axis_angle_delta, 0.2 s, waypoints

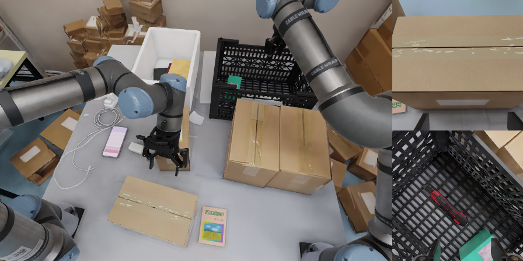R 710 -260 300, -11 -3 -99, -72 69 6, 61. L 198 98 202, -56 7 -83, 13 99 0, 88. Camera -42 -47 902, 51 7 -86, 14 -99 0

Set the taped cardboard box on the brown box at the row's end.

right position: -2.6 2.6 0.9; rotation: 0.01 0.48 0.88 0.8; gripper: 6.1
left position: 0.0 -0.1 0.0; rotation: -0.66 -0.22 -0.72 0.4
